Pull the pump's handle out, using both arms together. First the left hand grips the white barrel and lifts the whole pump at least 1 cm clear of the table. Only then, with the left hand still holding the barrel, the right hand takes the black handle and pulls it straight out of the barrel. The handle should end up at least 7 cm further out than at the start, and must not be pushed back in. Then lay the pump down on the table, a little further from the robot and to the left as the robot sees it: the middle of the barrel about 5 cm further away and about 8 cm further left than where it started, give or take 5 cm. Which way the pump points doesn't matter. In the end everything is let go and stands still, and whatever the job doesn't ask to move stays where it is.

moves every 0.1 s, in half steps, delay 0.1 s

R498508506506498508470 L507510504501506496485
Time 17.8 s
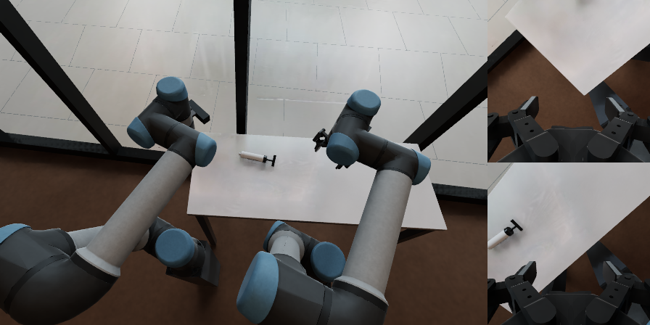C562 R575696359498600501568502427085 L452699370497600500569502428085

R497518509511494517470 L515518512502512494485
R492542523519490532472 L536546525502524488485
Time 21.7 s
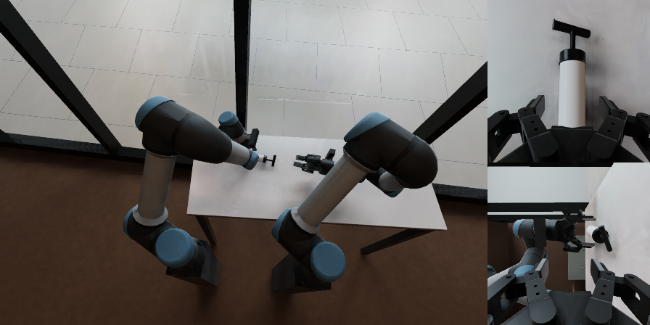C562 R563761394403502525502600499055 L515782410541591490476500403070

L503502499500500500485
L503500499500500500491
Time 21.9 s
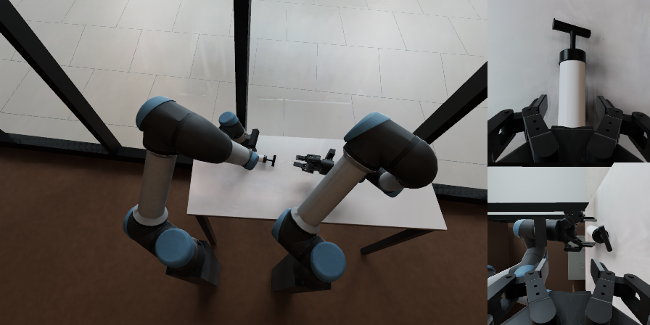C562 R563761394403502525502600499055 L516782410541591490476500403063

L502500501500500500483
L502500501500500500490
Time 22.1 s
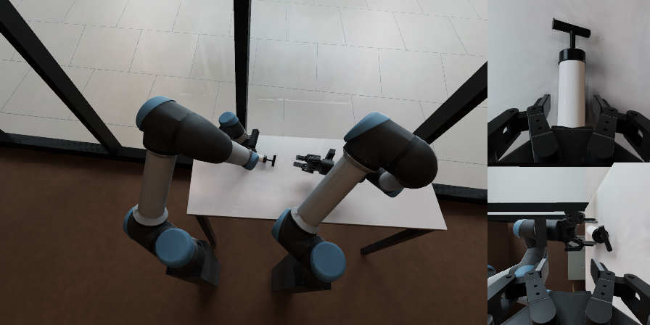C562 R563761394403502525502600499055 L516782410541591490476500403054

L502500501500502500460
L502500501500502500460
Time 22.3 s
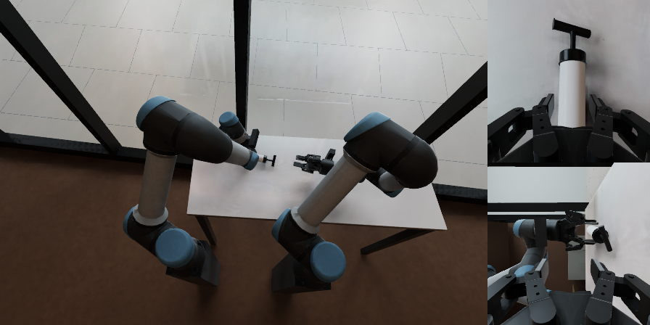C562 R563761394403502525502600499055 L516783410541591490476500403045

L502500501500500500460
L500500500500500500468
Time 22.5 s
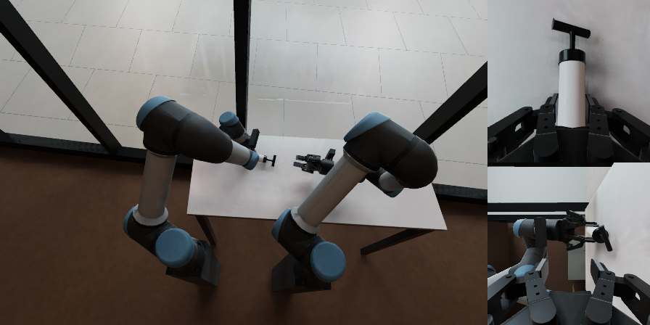C562 R563761394403502525502600499055 L516782410541591490475500403032

L500500500500500500467
L500500500500500500467
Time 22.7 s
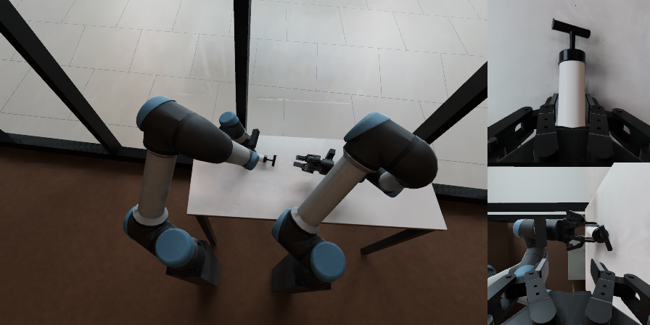C562 R563761394403502525502600499055 L516782410541591490475500403032

hold
hold
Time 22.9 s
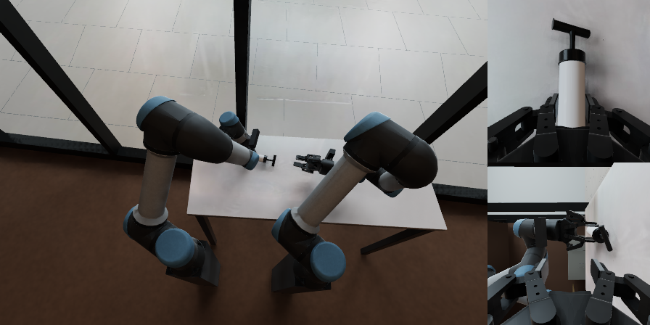C562 R563761394403502525502600499055 L516782410541591490476500403032

hold
hold
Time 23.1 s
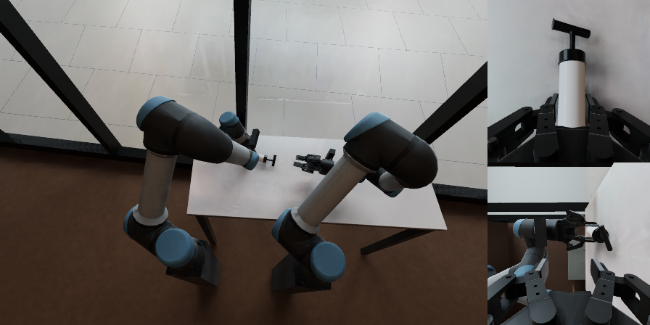C562 R563761394403502525502600499055 L516782410541591490476500403032

R492500504 L498492499
R486498510 L498484499
R468498521 L497462503
R454496531 L494444506
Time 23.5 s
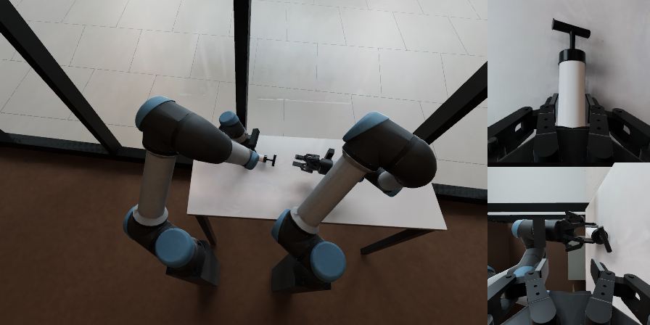C562 R561761395403502525501600499055 L516781409540591489475499403032

R435496541 L484422516
R427494547 L476416521
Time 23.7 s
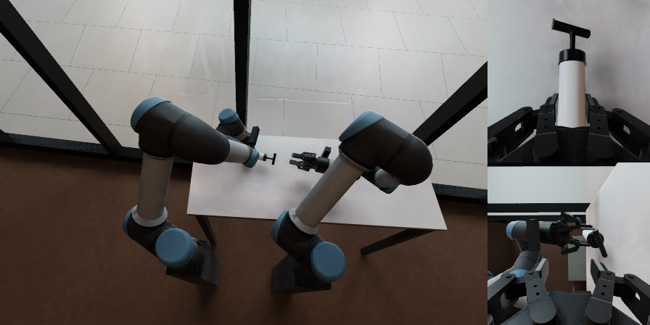C562 R556761398403501525501600499055 L515775410540591489475499403032

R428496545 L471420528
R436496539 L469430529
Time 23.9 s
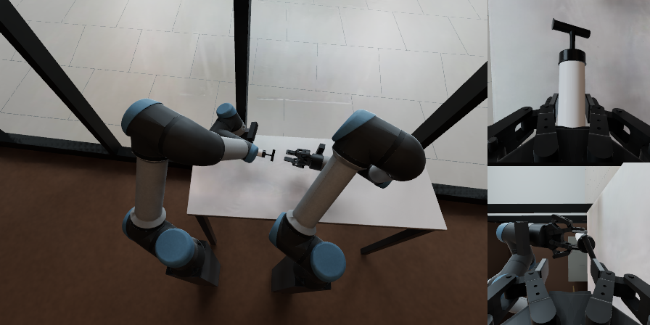C562 R549760403403502525501600499055 L512768412540591489475499403032

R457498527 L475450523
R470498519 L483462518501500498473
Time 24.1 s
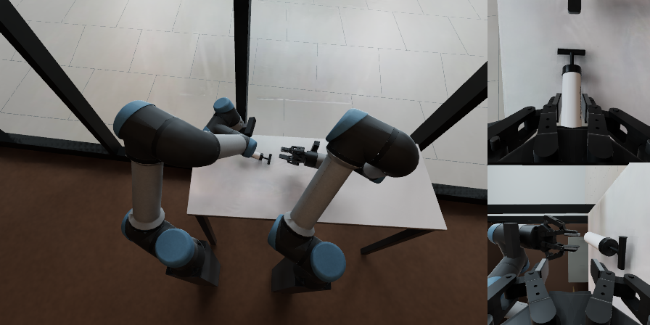C562 R544760405403502525501600499055 L509764414540591489475499403018

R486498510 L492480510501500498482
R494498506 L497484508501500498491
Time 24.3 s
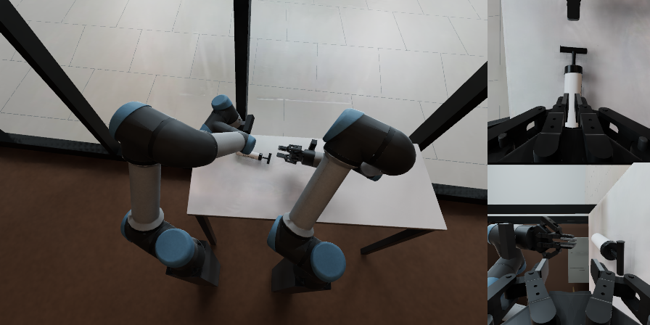C562 R543760406403502525501600499055 L509762415540591489475499403001

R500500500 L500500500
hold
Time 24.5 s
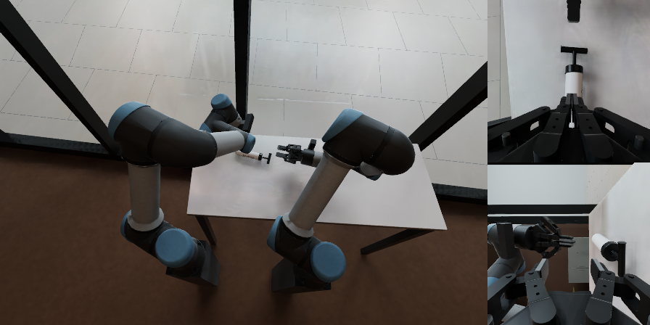C562 R543760406403502525501600499055 L509762415540591489475499403001

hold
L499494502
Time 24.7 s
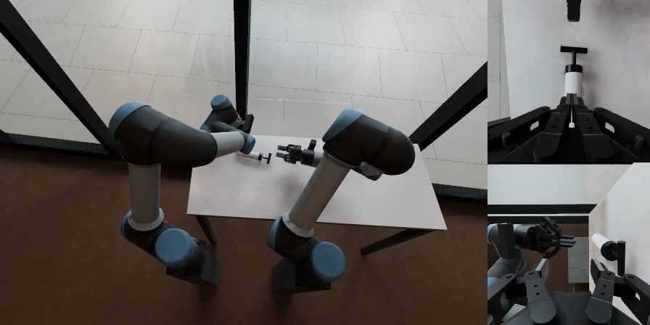C562 R543760406403502525501600499055 L509763415541591489475499403001

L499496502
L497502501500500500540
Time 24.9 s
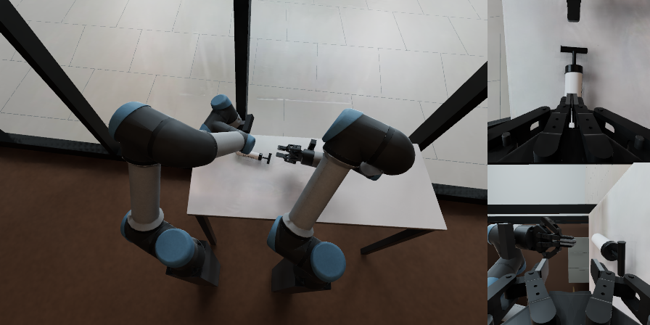C562 R543760406403502525501600499055 L509763415541591489475499403001

L495508502500502500540
L489522501500502500540
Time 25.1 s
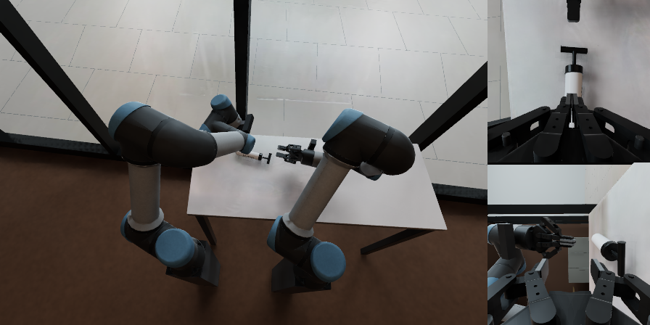C562 R543760406403502525501600499055 L508763415541591489475499403015

L485532501500502500540
L485530499500502500540
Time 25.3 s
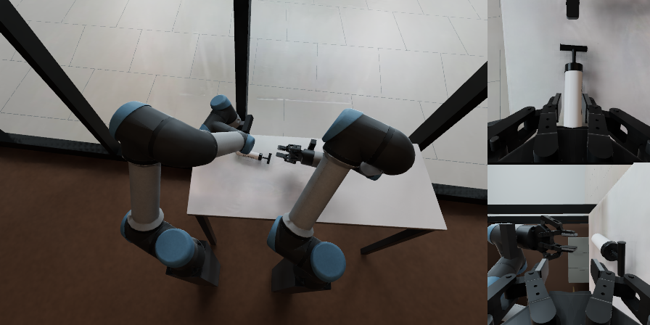C562 R543760406403502525501600499055 L507765415541591489474499403041

L489522501500502500529
L494512500500500500517
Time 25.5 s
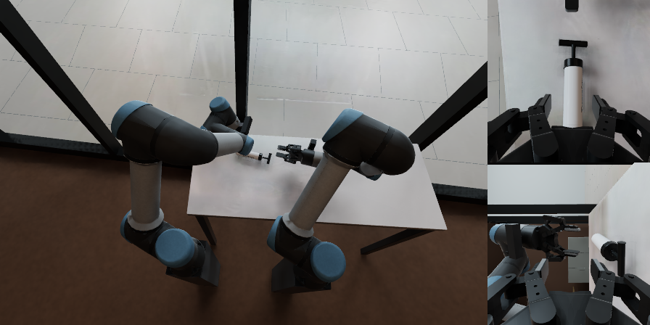C562 R543760406403502525502600499055 L507767415541591488473500404066

L496508499
L496506499
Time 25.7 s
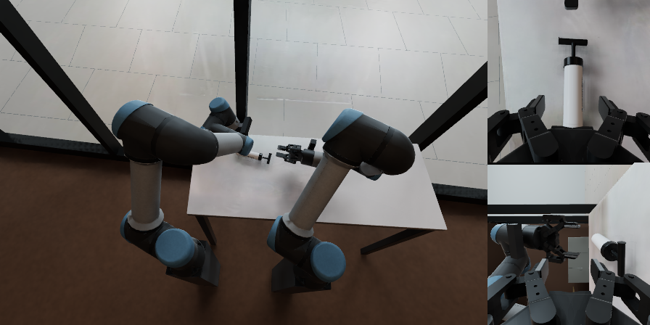C562 R543760406403502525502600499055 L506767415541591489474500404070

L496506499
L496504499
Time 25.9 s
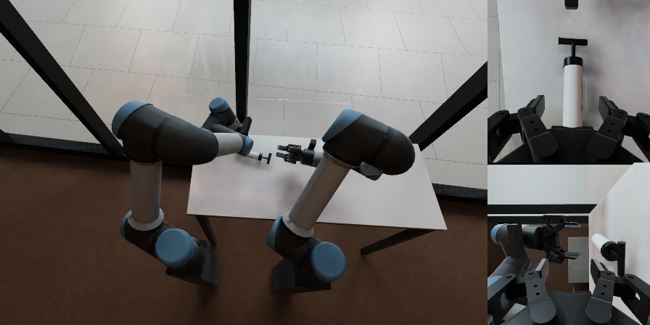C562 R543760406403502525502600499055 L506768415541591489474500404070

L498504499
hold
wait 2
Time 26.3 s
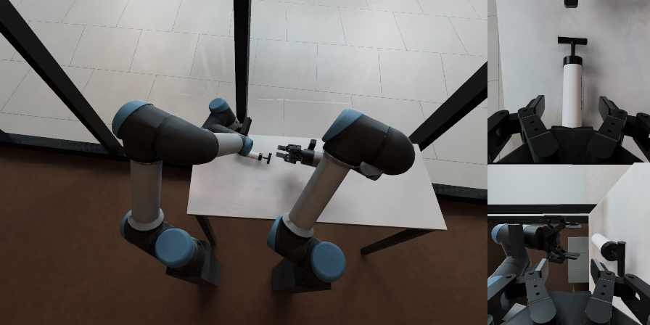C562 R543760406403502525502600499055 L506768415541591489474500404070

hold
L503512499
L505524498
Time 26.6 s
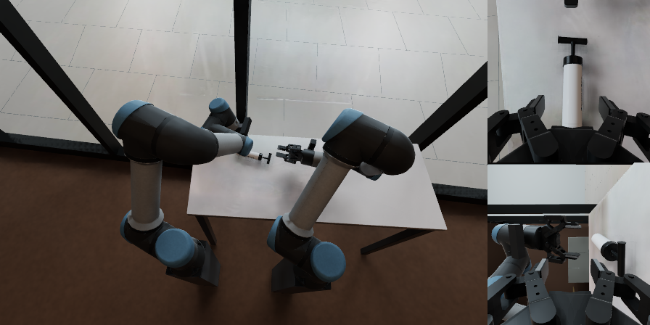C562 R543760406403502525502600499055 L506768415541591489474500403070

L513552494
L520570492
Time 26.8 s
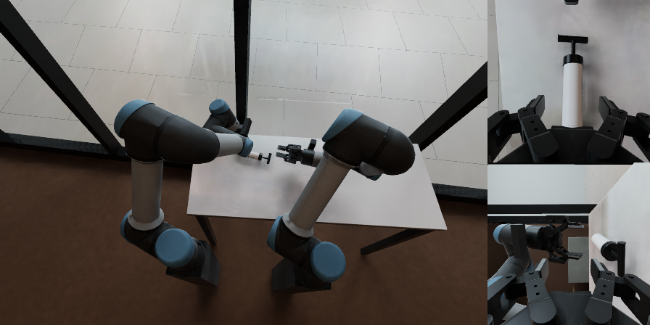C562 R543760406403502525502600499055 L507772415541591489474500403070

L520566490
L515548493
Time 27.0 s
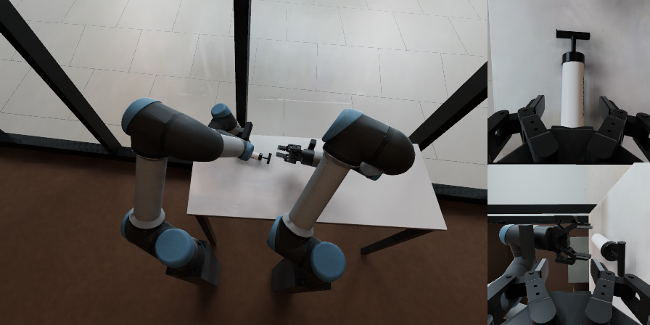C562 R543760406403502525502600499055 L509779414541591489474500403070

L510526495
L508518496
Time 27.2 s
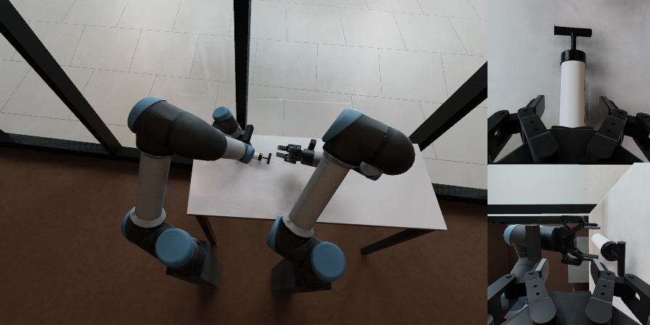C562 R543760406403502525502600499055 L509781414541591489474500403070

L505508498502502501493
L503504497502502501493
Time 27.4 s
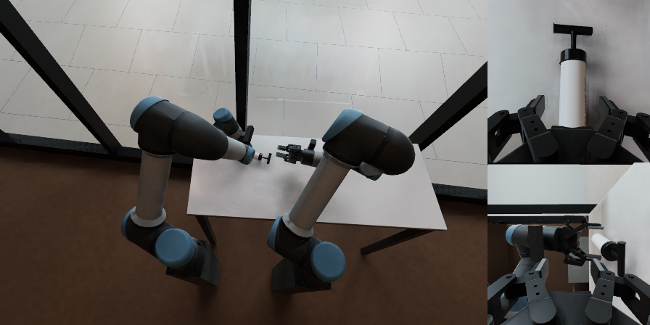C562 R543760406403502525502600499055 L510782414541591489474500403070

L503502497500500500485
L503502497500500500491
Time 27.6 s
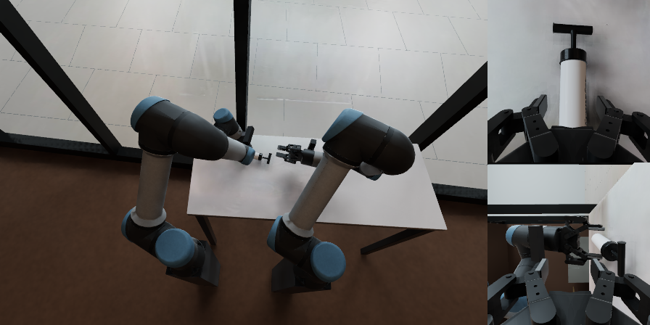C562 R543760406403502525502600499055 L510782414541591489474500404063

L503500499500500500483
L503500499500502500490
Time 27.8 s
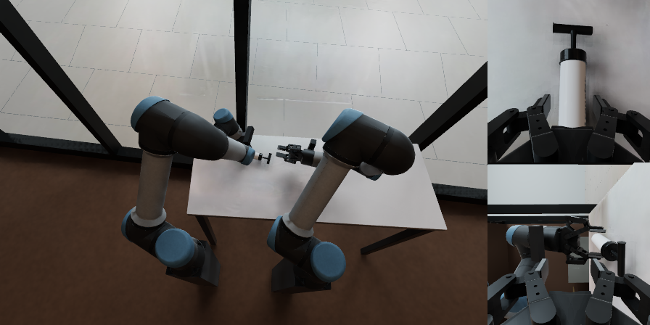C562 R543760406403502525502600499055 L510782414541591489474501404055

L503500499500500500460
L503500499500500500460
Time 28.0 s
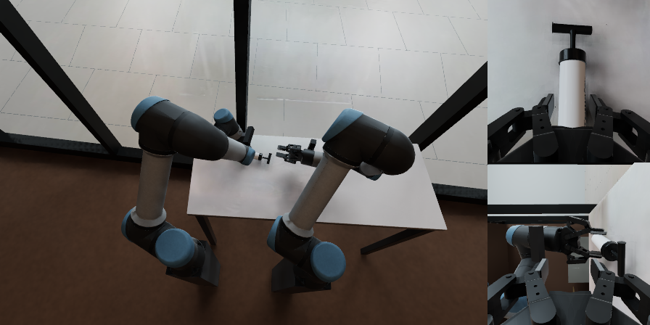C562 R543760406403502525502600499055 L510782413541591489473500404045

L502500501500500500460
L500500500500500500466
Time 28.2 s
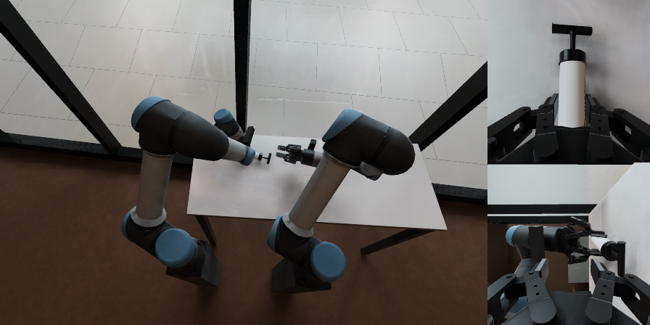C562 R543760406403502525502600499055 L510782413541591489474500404033

L500500500500500500467
L500500500500500500467
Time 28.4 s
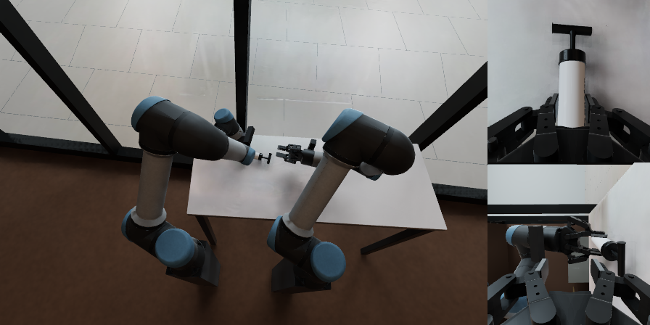C562 R543760406403502525502600499055 L510782413541591489474501404032

L500500500500500500467
hold
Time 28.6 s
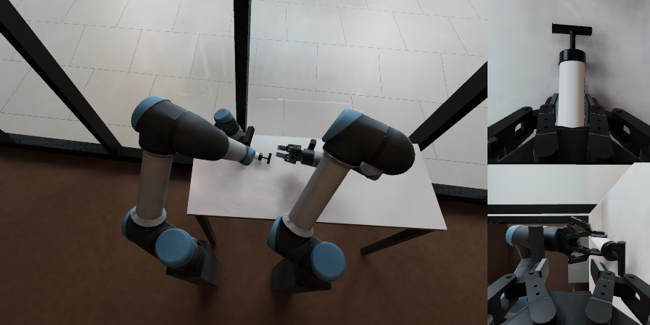C562 R543760406403502525502600499055 L510782413541591489473500404032

hold
hold
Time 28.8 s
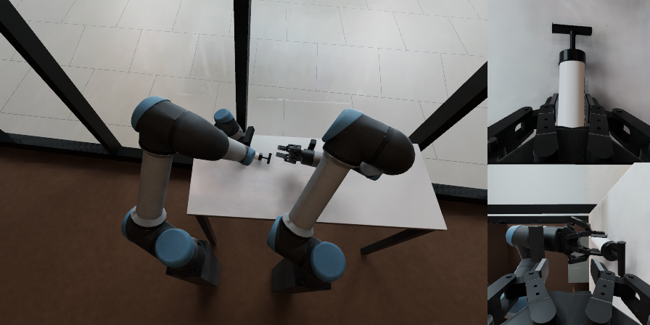C562 R543760406403502525502600499055 L510782413541591489474500404032

hold
R497500501 L500488500
R495500502 L500478500
R490498505 L494446504
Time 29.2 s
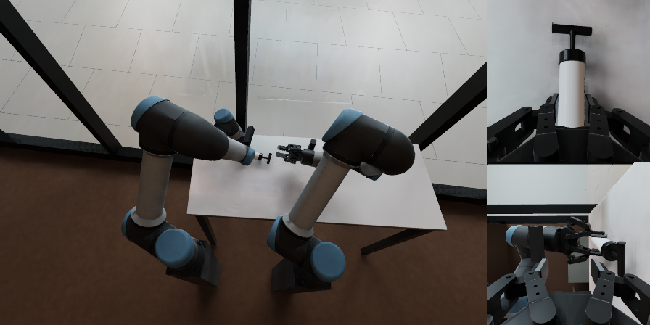C562 R542760406403502525502600499055 L510781413541591489474500404032

R487498508 L490420509
R486498510500502500500 L481402519
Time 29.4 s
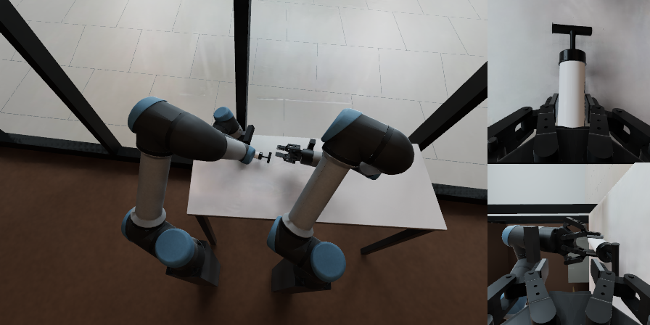C562 R541760407403502525502600499055 L509775414540591489474500404032

R485498512 L475404525
R489498509 L477426524
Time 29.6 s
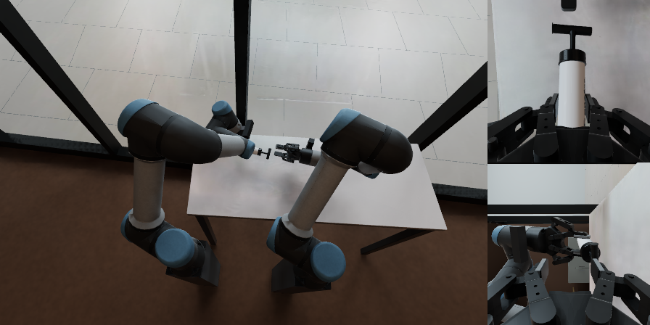C562 R540760408403502526502600499055 L507768415540591489474500404032

R490498505 L483446519
R496498501 L492474510
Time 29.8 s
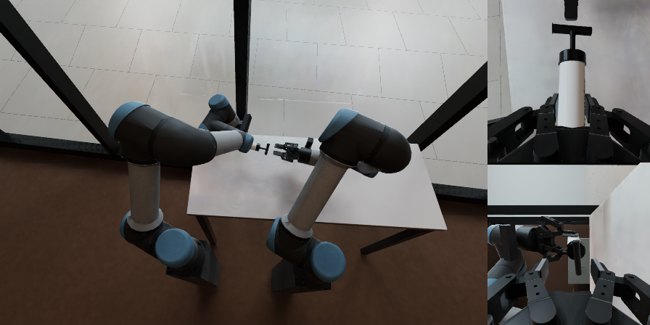C562 R539760409403502526502600499055 L506763417540591489474500404032

L496484507
L501492504
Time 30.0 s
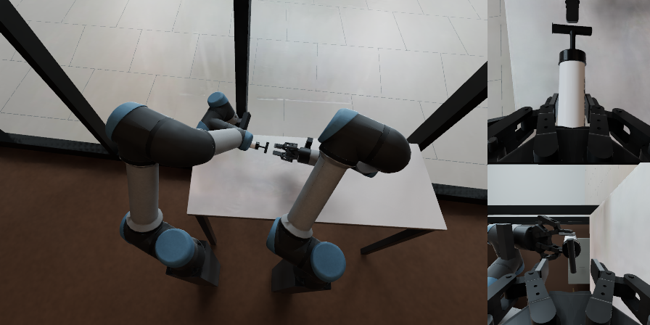C562 R539760409403502526502600499055 L505762417540591489474500404032

L501492503
L501492503
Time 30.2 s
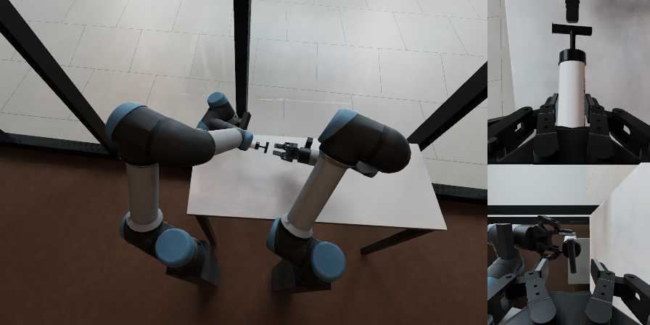C562 R539760409403502526502600499055 L505762417540591489474500404032

L499494502
hold
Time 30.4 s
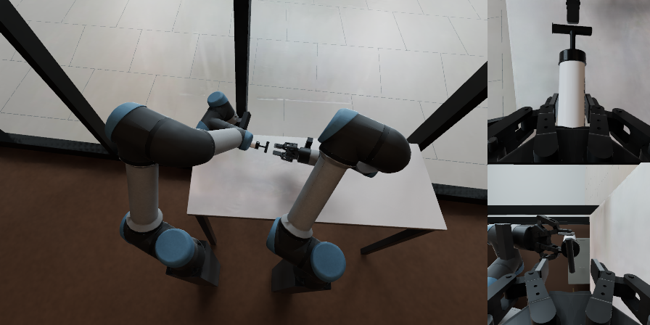C562 R539760409403502526502600499055 L505761417541591489474500404032

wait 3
R492502504
R484502505
R464504511
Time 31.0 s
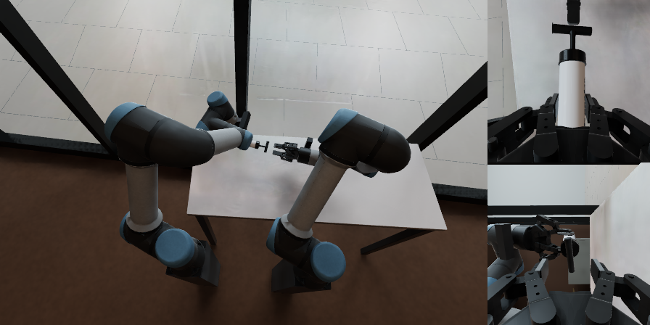C562 R538760409403502526502600499055 L505761418541591489474500404032

R451504513
R451504513
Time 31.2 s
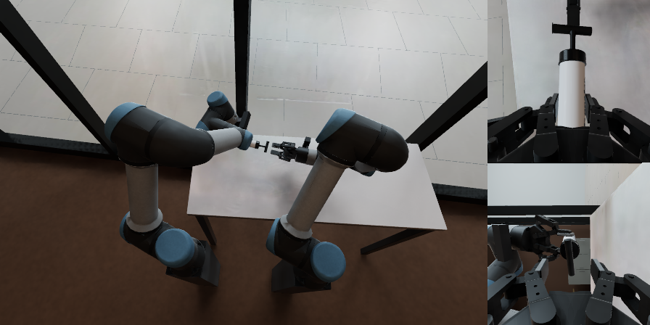C562 R534760410403502526502600499055 L505761418541591489474500404032

R463504510
R477504507
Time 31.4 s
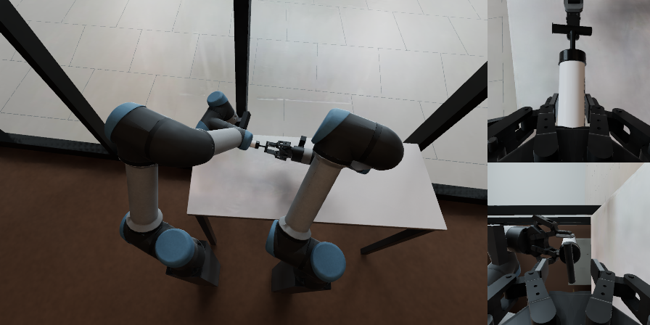C562 R530760411403502526502600499055 L505761418541591489474500404032

R484504503
R493504502500500500489
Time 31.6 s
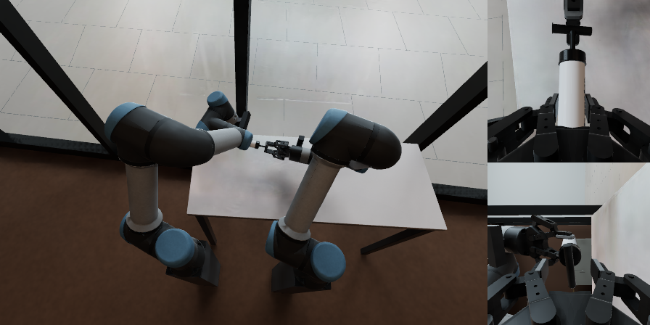C562 R528760412403502526502600499055 L505761418541591489474500404032

R497504501500500500489
R499504502500500500478
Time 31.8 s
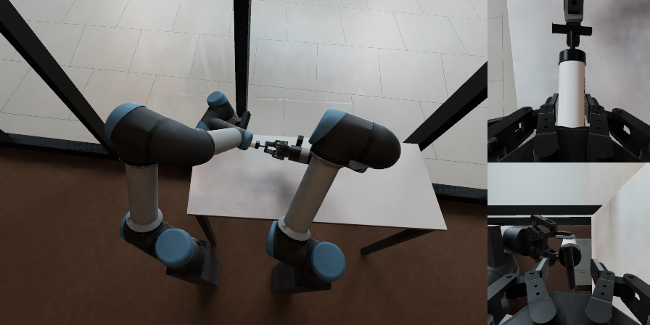C562 R528760412404502526502600499044 L505761418541591489474500404032

R498504499500500500488
R498504499500500500460
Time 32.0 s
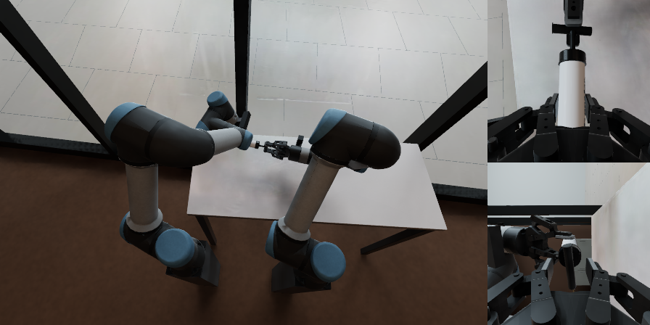C562 R528760412404502526502600499032 L505761418541591489474500404032

R498502499500500500467
R500502500500500500469
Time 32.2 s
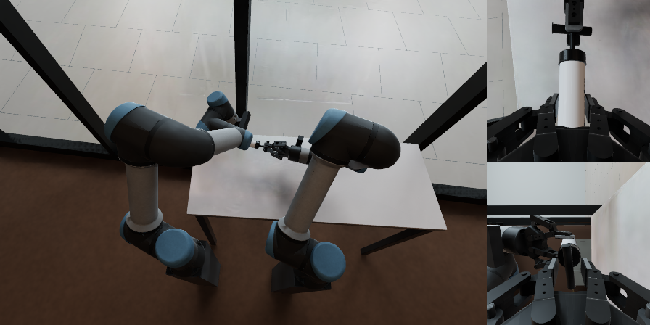C562 R528760412404502526502600499015 L505761418541591489474500404032

R500502500500500500485
R500500500500500500490
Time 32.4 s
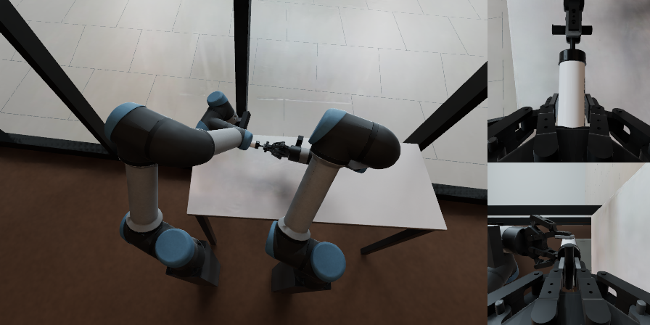C562 R528760412404502526502600499010 L505761418541591489474500404032

R500500500500500500490
R500500500500500500490
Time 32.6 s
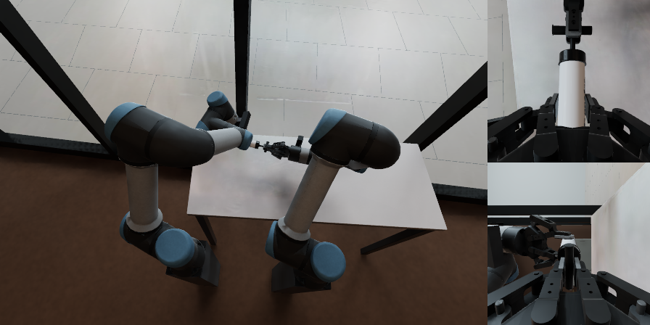C562 R528760412404502526502600499010 L505761418541591489474500404032

R507500498
R514500496
R532500492
R546498488
